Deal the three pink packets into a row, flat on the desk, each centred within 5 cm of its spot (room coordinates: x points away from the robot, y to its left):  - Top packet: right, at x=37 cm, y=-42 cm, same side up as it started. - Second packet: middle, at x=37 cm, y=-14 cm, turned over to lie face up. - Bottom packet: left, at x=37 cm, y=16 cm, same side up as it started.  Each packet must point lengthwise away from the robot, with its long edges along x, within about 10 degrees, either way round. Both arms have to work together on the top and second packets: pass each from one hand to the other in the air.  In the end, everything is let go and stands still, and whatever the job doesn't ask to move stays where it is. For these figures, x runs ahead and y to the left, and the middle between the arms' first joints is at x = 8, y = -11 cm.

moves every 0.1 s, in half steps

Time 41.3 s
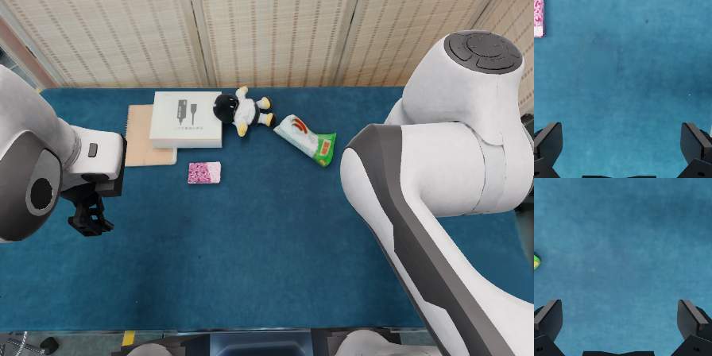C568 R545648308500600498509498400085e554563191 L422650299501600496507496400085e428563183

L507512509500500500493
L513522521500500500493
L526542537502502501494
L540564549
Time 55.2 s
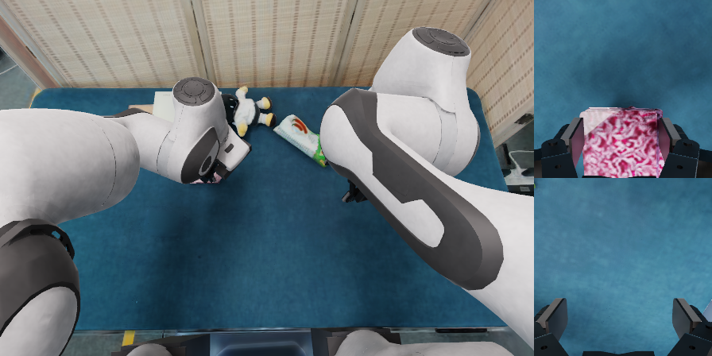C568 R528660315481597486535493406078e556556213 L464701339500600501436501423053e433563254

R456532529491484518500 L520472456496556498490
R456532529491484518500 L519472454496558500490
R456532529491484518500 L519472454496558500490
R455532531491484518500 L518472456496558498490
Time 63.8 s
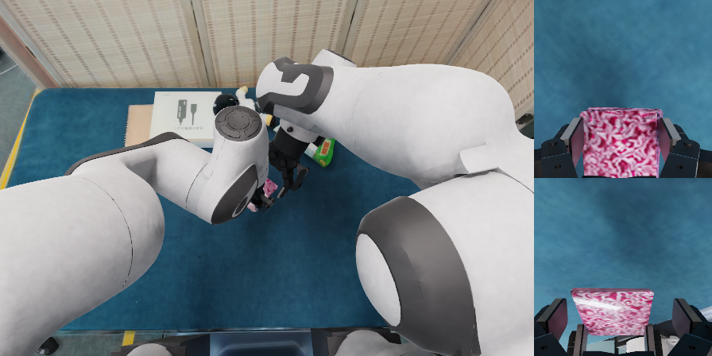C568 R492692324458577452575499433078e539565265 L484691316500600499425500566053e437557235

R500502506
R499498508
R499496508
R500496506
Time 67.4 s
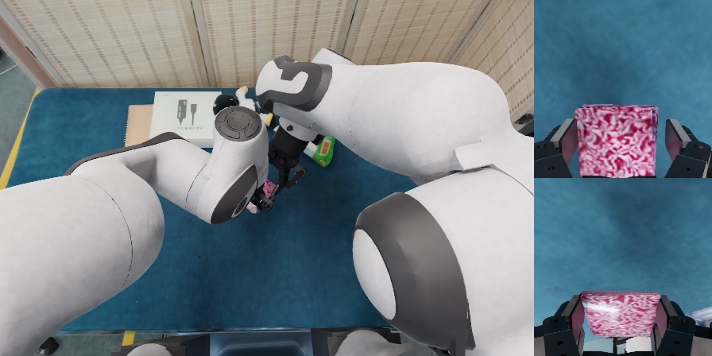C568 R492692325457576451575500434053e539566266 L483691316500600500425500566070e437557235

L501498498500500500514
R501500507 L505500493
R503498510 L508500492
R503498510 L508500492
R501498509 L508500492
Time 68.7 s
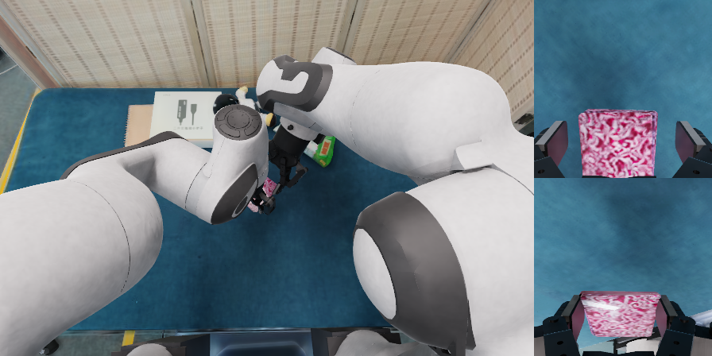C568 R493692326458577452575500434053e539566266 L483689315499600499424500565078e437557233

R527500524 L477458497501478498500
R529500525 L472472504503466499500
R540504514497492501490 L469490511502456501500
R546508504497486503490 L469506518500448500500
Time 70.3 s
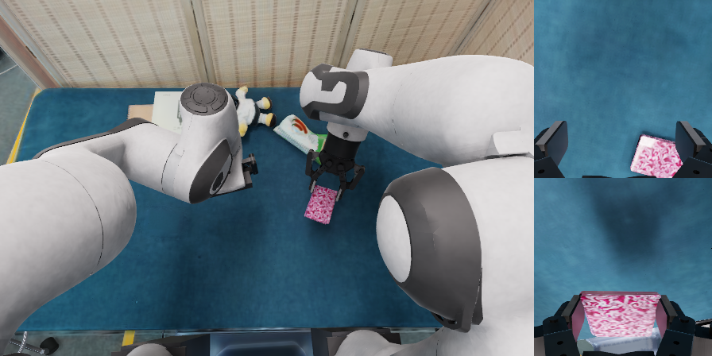C568 R530697321481579441594498467053e545566268 L471688325500600499404499471078e435557236

R568516456498472506490 L476528548502444501500
R568518456500472506490 L476528548502444501500
R567520458500472506490 L476530548500446500500
R567522458502472505490 L473530550500446500500
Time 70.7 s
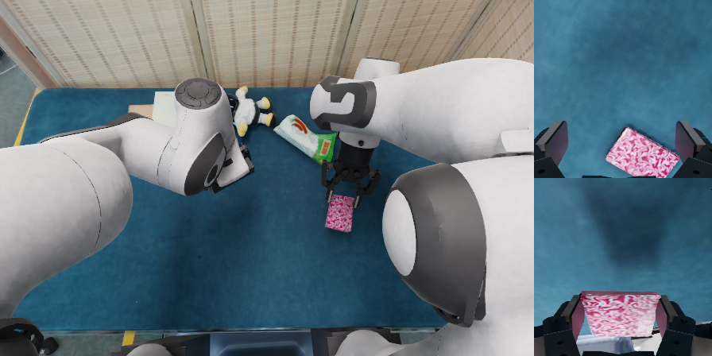C568 R541700316490578439598497480053e546566268 L468690329500600499416499445078e434558240

R566522460502472505490 L472530551500446500500
R566522460502472505490 L472532551502444501500
R564520459501472507490 L473532550502444501500
R567520458501474507490 L473532550502446501500
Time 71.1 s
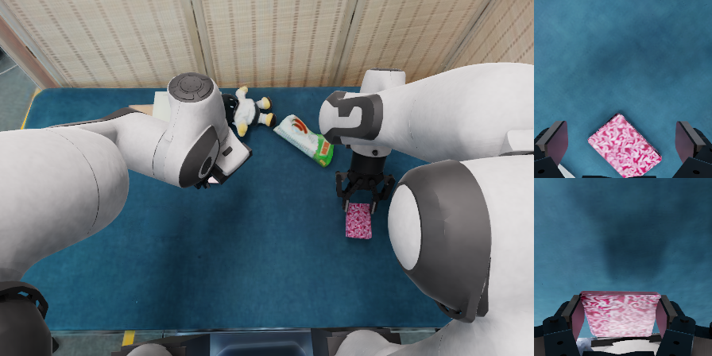C568 R552703312498579438600497493053e547566269 L464692333500600499435499424078e433559245

R560522460501476507490 L473532550500446500500
R555524462501478507490 L473530550500446500500
R537528468501482507490 L473532550502446501500
R523530475501486507490 L475532550502446501500
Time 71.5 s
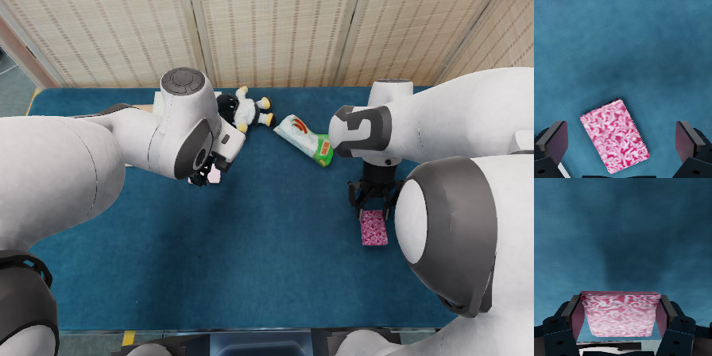C568 R560707309503579439600498503053e549567269 L460695337500600499458499409078e432561249

R510536480500492504490 L476532548502446501500
R504538484498494504490 L479532545502448501500
R503534488498496504490 L484528539502462501500
R501534487498496506490 L488530534502468501500
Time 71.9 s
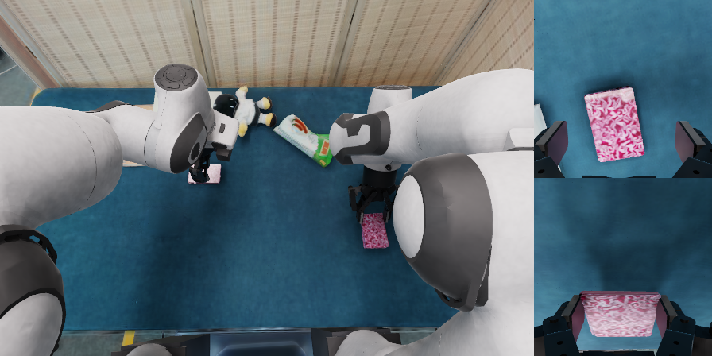C568 R561710308504580440600498504053e549567270 L457697341501600499481499402078e431562253

R500532489498496506490 L492532529502472501500
R500530489498496506490 L493534527501472503500
R497528490498496506490 L495532524501476503500
R497526490498496506490 L495534524501478503500
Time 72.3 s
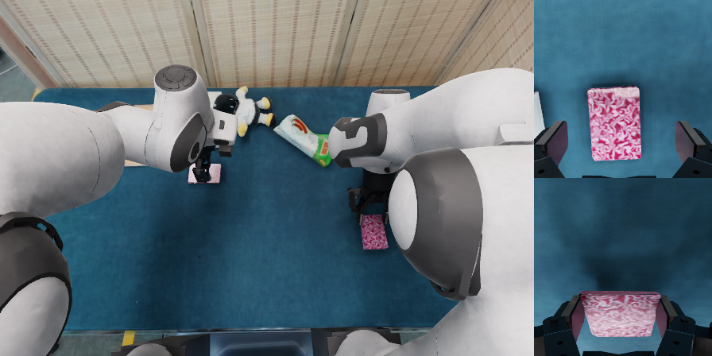C568 R561713308505580440600498505053e548568272 L457699342501600499495499400078e431563255

R497526490498498506490 L495534522502480501500
R496522490498498506490 L496530520502486501500
R495518491498498506490 L496524520501490503500
R495514491498498506490 L497520518501494503500
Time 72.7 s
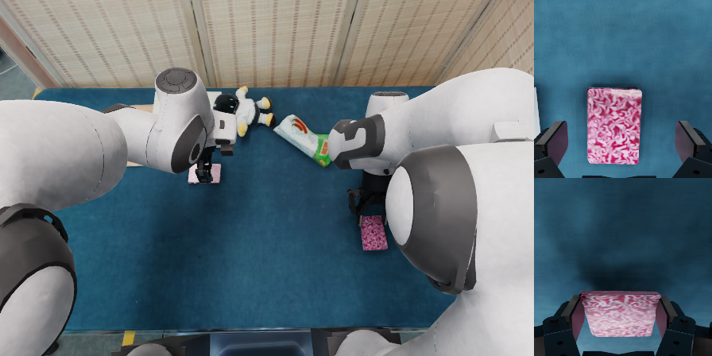C568 R562715308505580440600497505053e548569273 L456701343501600499501499400078e431564256

R495512491498498506490 L496516520
R495512491498498506490 L497514518
R495512491498498506490 L495516517
R494510493 L496514516
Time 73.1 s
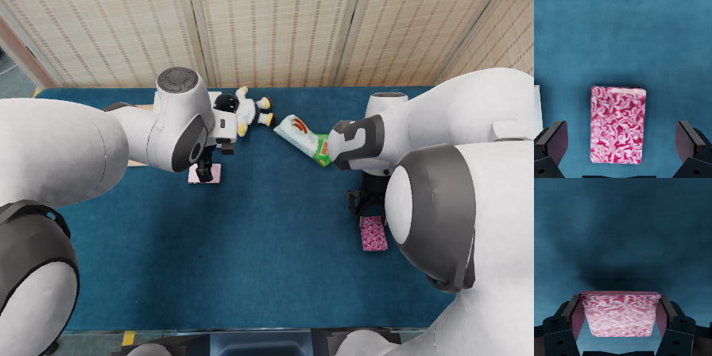C568 R562715308505580440600498506053e548569273 L456702343500600499502499400078e431565257

R494508493 L497512512
R495504496 L500508506
R494502498
R496500500
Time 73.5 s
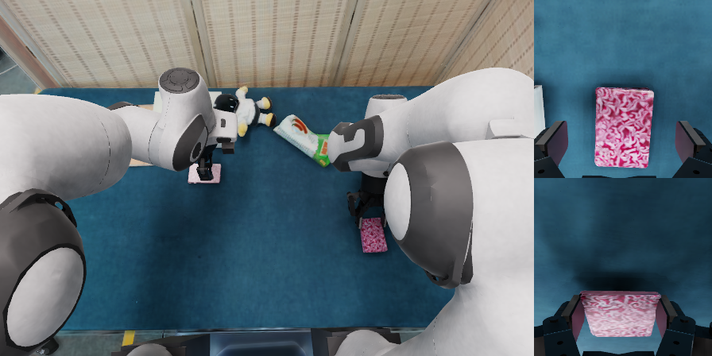C568 R562716307505579439600499507053e548570274 L456704345500600499503499400078e431566260

R496498500 L501494498
L499494497
L499494497
L499496497
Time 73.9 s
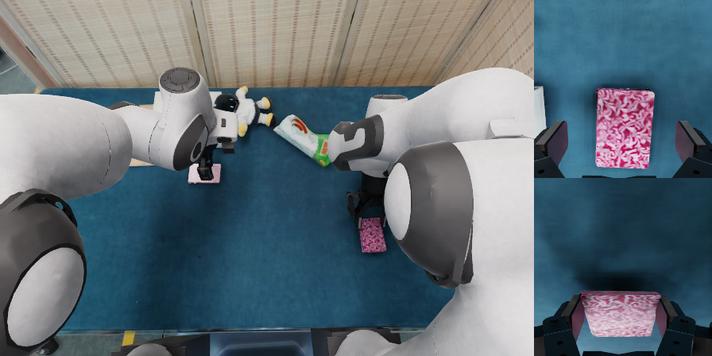C568 R561716307504579439600500506053e548570274 L456704345500600499503499400078e431566260

L499496497
L499496497
L499496497
L499496497
L499496497
L499496497
L497496497
L498498495
L498500495
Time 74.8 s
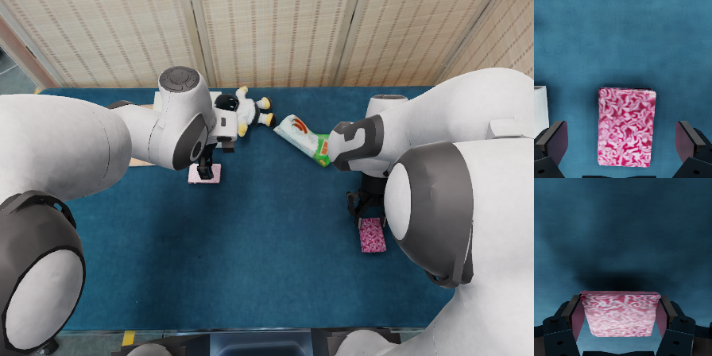C568 R561716307504579439600500506053e548570274 L456703346500600500503500400078e431566259

L499500493
L498502495
L498500495
hold
hold
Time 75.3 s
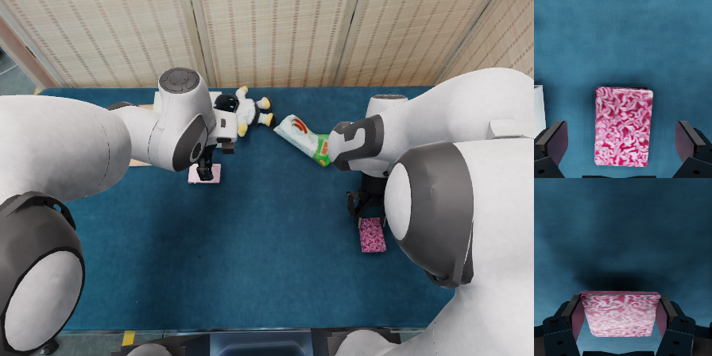C568 R561716307504579439600500506053e548570274 L456703345500600499502499400078e431566259

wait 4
R501502498 L501514498500504500500
R500504500 L503526497500508500500
R500508500 L503550497500508500500
R500510500 L506572500501510498500
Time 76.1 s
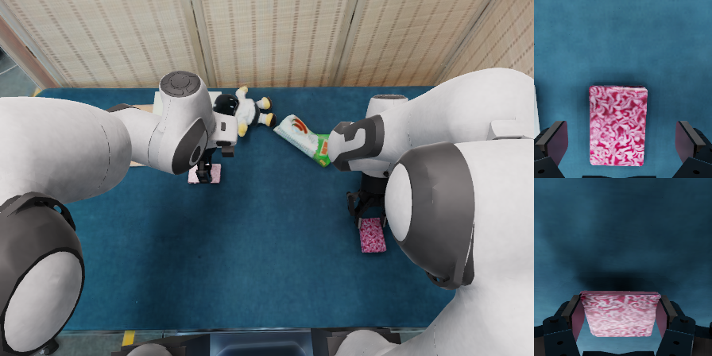C568 R561716307504579439600500506053e548570274 L456705343499600499500499400078e431566260

R500514500 L507582505501508498500
R499516502 L507588509
R499516502 L508570512
R500518504 L509552515
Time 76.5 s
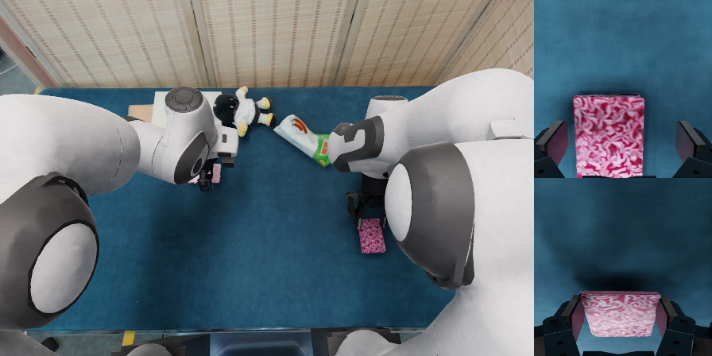C568 R561717306504580439600500506053e548570274 L455714342499600498498498400078e431569265

R500518504 L510532517
R500516504 L511518522
R501516503498500499525 L510512523
R501516503498500499525 L509512521
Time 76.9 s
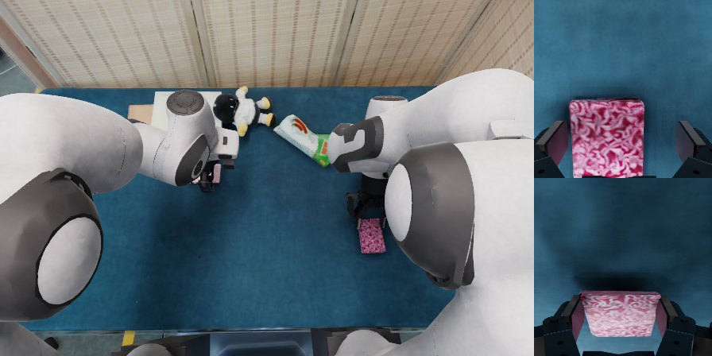C568 R561717306503580440600500506060e548570274 L456716342499600498498498400078e432570266

R501516503498500499525 L507514520
R502516505498500499513 L508514518
R502512505 L508514516
R502508505 L507514514
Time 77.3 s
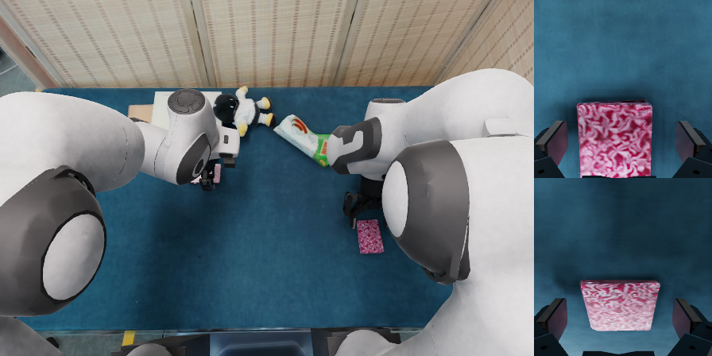C568 R561718306504579439600500506078e548571275 L456717343500600499497499400078e432571267

R501504507 L503510508
R501500509 L500506504
R501498507
R501496503 L498496499
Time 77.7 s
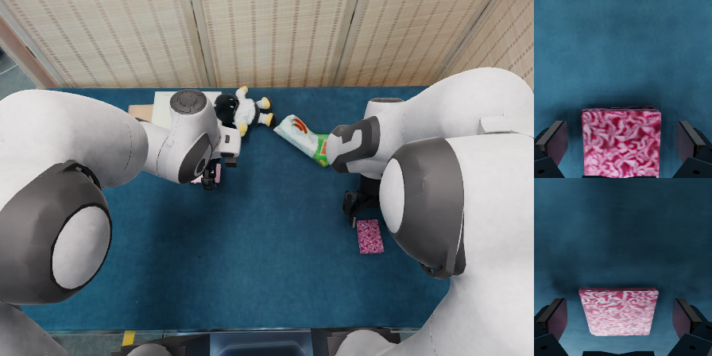C568 R561719307504579439600500506078e548572276 L457718345500600499497499400078e432572269

R500496500 L499494497
R501486498 L499494497
R501476498 L500494496
R497456503 L500494496
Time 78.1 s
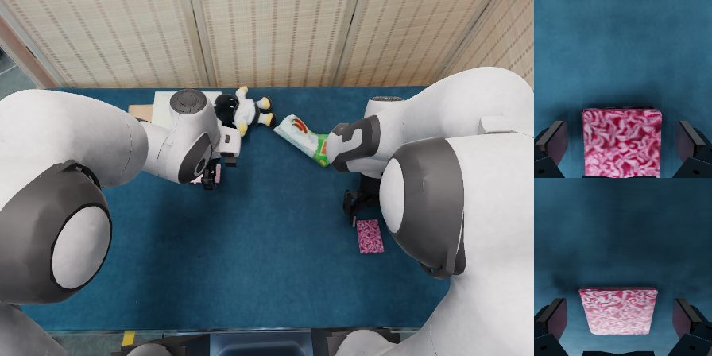C568 R561719307504579439600500506078e548572276 L457718345500600499497499400078e432572269

R496436505 L500494496
R489422511 L500494496
R485418511 L500494496
R482422508 L500494496
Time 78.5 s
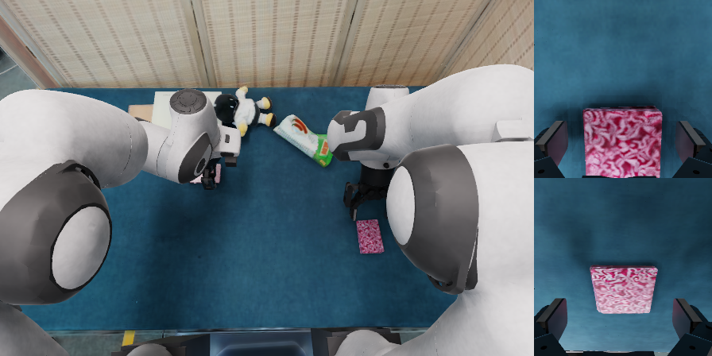C568 R560711310503579438600501506078e549569272 L457718345500600499497499400078e432572269

R483434504 L500496496
R487448501 L500498496
R488458497 L499498493
R491466496 L500500494
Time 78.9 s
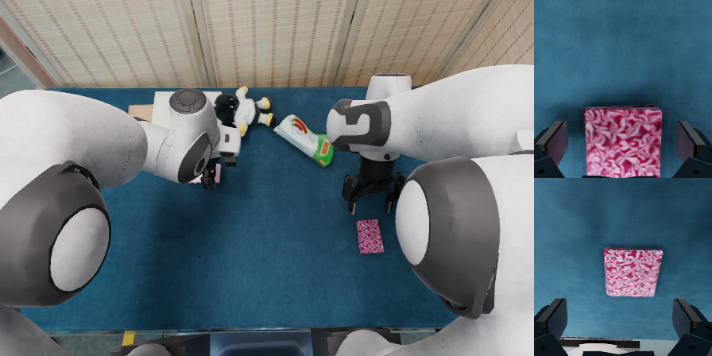C568 R558705311502579439600502506078e549566269 L457718345500600500497500400078e432572269

R491468496 L500500496
R491468496
R490466498
R490466498
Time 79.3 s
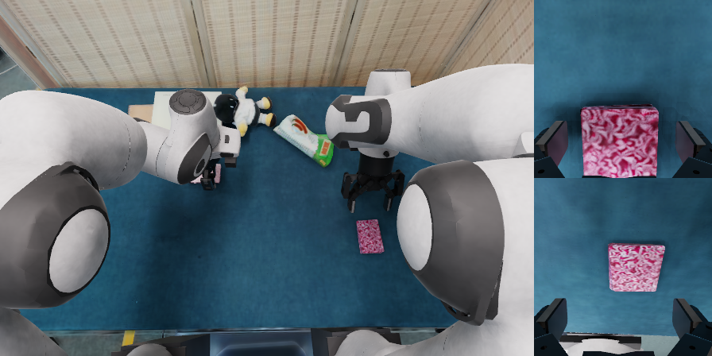C568 R557702312502579439600502507078e549566268 L456718344500600499497499400078e432572268

R491470496
R494476493
R497480492
R497482490
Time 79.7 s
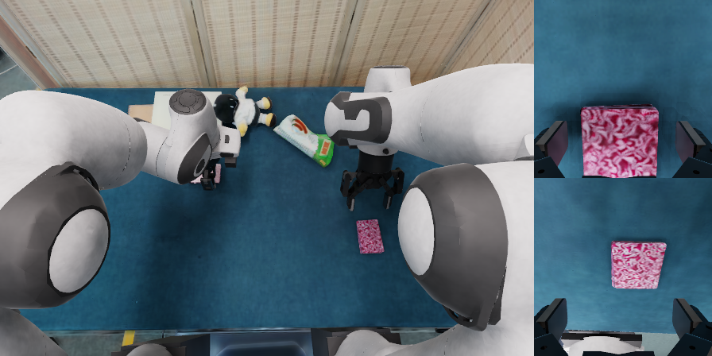C568 R556701313502579439600502507078e549565267 L456718344500600499497499400078e432572268

R497484490
R497484490
R499484491
R501488492
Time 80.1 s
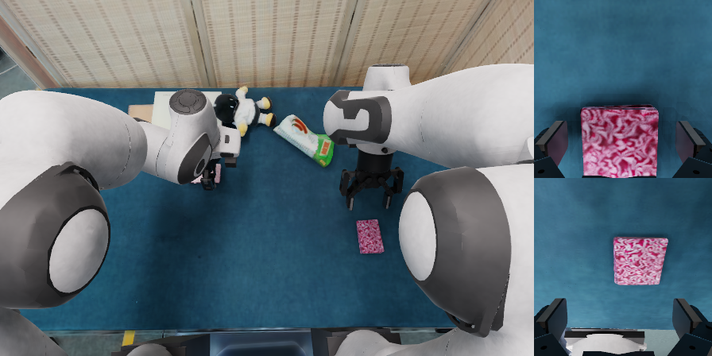C568 R555699313503579439600501505078e549565266 L456718344500600499497499400078e432572268

R504494491
R506500492
R508504492
R508504497
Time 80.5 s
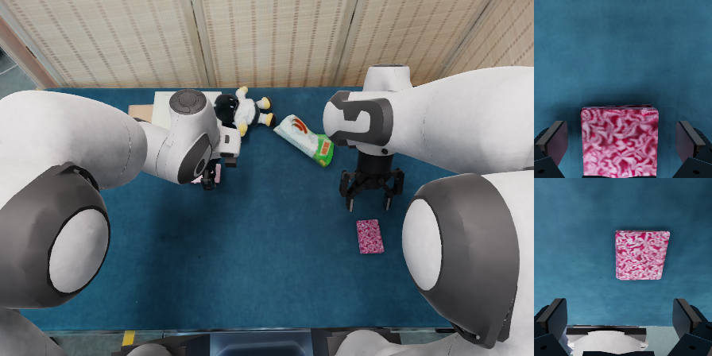C568 R555698311503579439600500505078e549564264 L456718344500600499497499400078e432572268

R508504501
R505504504
R502504505
R500504504
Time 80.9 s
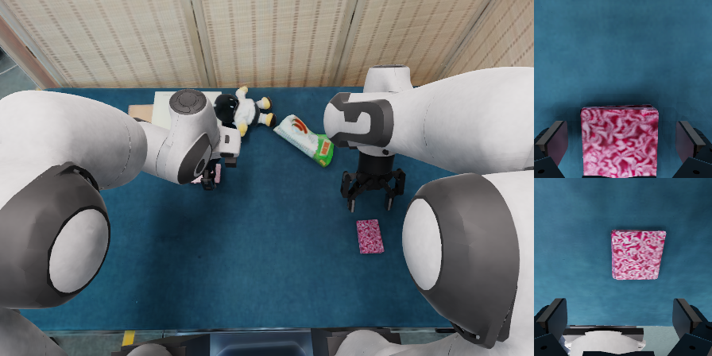C568 R556698311504579439600500506078e549564264 L456718344500600499497499400078e432572268

R500502504
hold
hold
hold
L500500500500498500467
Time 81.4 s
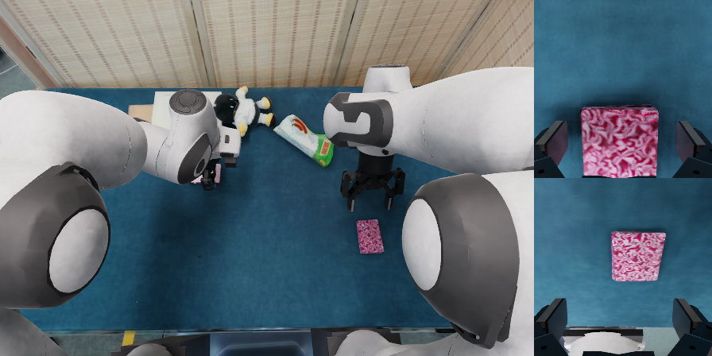C568 R556698312504579439600500506078e549564264 L456718344500600499497499400077e432572268

L500500500500498500467
L500500500500500500469
L500500500500500500485
L500502500500500500492
